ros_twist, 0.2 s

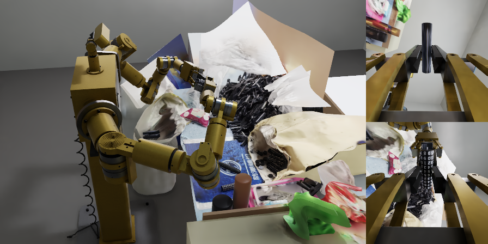R 420 -19 385, 16 94 -31, 34 25 91, 20. L 416 23 375, 24 -95 18, 34 25 91, 19. Camera 111 -1490 1211, 11 82 -56, 99 -14 0

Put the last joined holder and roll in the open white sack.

right_twist: {linear: {x: 0.000, y: -0.001, z: 0.000}, angular: {x: 0.01, y: -0.03, z: -0.04}}
right_gripper: {position: 0.034}
left_twist: {linear: {x: -0.002, y: -0.001, z: -0.001}, angular: {x: 0.00, y: 0.00, z: 0.00}}
left_gripper: {position: 0.000}
